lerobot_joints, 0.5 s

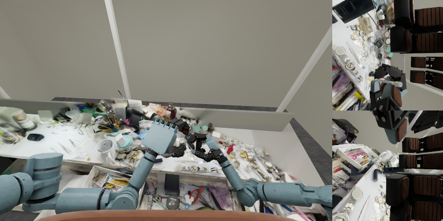R joints 140 -71 -28 55 -85 -82 35, 424 -99 185, -17 89 -42, -96 -24 -12, 6, tips -72 -82 99, -69 -98 103, -44 -102 96, -14 -81 62, 5 -92 52. L joints -134 -98 3 77 82 -64 55, 420 -67 260, 28 -55 -79, 90 -14 42, 36, tips -73 78 104, -75 122 111, -53 136 111, -12 83 62, 8 92 53. Torso joints 247. Base. Camera 57 0 698, 78 1 -63, 1 -100 -1
{"right_j1.pos": 139.7, "right_j2.pos": -70.7, "right_j3.pos": -28.2, "right_j4.pos": 55.4, "right_j5.pos": -85.1, "right_j6.pos": -81.7, "right_j7.pos": 35.3, "right_grip.pos": 4, "right_thumb_x.pos": -72.0, "right_thumb_y.pos": -82.0, "right_thumb_z.pos": 99.1, "right_index_x.pos": -68.6, "right_index_y.pos": -98.1, "right_index_z.pos": 102.9, "right_middle_x.pos": -43.9, "right_middle_y.pos": -101.6, "right_middle_z.pos": 96.4, "right_ring_x.pos": -14.1, "right_ring_y.pos": -81.4, "right_ring_z.pos": 61.5, "right_little_x.pos": 5.4, "right_little_y.pos": -91.7, "right_little_z.pos": 52.3, "left_j1.pos": -134.0, "left_j2.pos": -97.6, "left_j3.pos": 2.8, "left_j4.pos": 77.4, "left_j5.pos": 82.2, "left_j6.pos": -64.4, "left_j7.pos": 54.8, "left_grip.pos": 25, "left_thumb_x.pos": -73.0, "left_thumb_y.pos": 78.2, "left_thumb_z.pos": 104.4, "left_index_x.pos": -75.0, "left_index_y.pos": 122.1, "left_index_z.pos": 111.0, "left_middle_x.pos": -53.1, "left_middle_y.pos": 136.0, "left_middle_z.pos": 111.0, "left_ring_x.pos": -12.1, "left_ring_y.pos": 82.9, "left_ring_z.pos": 62.0, "left_little_x.pos": 8.4, "left_little_y.pos": 91.8, "left_little_z.pos": 53.0, "t1.pos": 247.4, "forward.pos": 0.0, "left.pos": 0.0, "turn_left.pos": 0.0}

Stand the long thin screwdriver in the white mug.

{"right_j1.pos": 139.7, "right_j2.pos": -70.7, "right_j3.pos": -28.2, "right_j4.pos": 55.4, "right_j5.pos": -85.1, "right_j6.pos": -81.7, "right_j7.pos": 35.3, "right_grip.pos": 3, "right_thumb_x.pos": -71.7, "right_thumb_y.pos": -81.8, "right_thumb_z.pos": 99.2, "right_index_x.pos": -68.6, "right_index_y.pos": -98.2, "right_index_z.pos": 103.0, "right_middle_x.pos": -43.9, "right_middle_y.pos": -101.8, "right_middle_z.pos": 96.6, "right_ring_x.pos": -14.1, "right_ring_y.pos": -81.4, "right_ring_z.pos": 61.5, "right_little_x.pos": 5.4, "right_little_y.pos": -91.8, "right_little_z.pos": 52.7, "left_j1.pos": -133.0, "left_j2.pos": -99.4, "left_j3.pos": 3.3, "left_j4.pos": 72.8, "left_j5.pos": 84.2, "left_j6.pos": -64.4, "left_j7.pos": 51.8, "left_grip.pos": 25, "left_thumb_x.pos": -72.5, "left_thumb_y.pos": 78.2, "left_thumb_z.pos": 104.2, "left_index_x.pos": -74.9, "left_index_y.pos": 122.0, "left_index_z.pos": 111.0, "left_middle_x.pos": -52.9, "left_middle_y.pos": 135.4, "left_middle_z.pos": 110.8, "left_ring_x.pos": -12.1, "left_ring_y.pos": 82.9, "left_ring_z.pos": 62.0, "left_little_x.pos": 8.3, "left_little_y.pos": 91.6, "left_little_z.pos": 52.7, "t1.pos": 247.4, "forward.pos": 0.0, "left.pos": 0.0, "turn_left.pos": 0.0}
